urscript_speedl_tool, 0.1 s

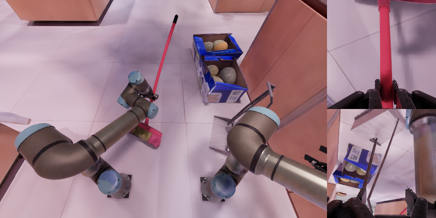R 553 513 150, -24 57 79, -91 14 -38, 68. L -83 789 623, 20 93 30, -92 7 39, 21. Camera 1058, 0 83 56, 100 0 0

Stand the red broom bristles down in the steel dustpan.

speedl(in_tool([0.000, 0.000, 0.000, 0.00, 0.00, 0.00]), a=5) # right
rq_move(58) # right
speedl(in_tool([-0.088, -0.228, -0.011, 0.41, -0.28, 0.80]), a=5) # left
rq_move(255) # left
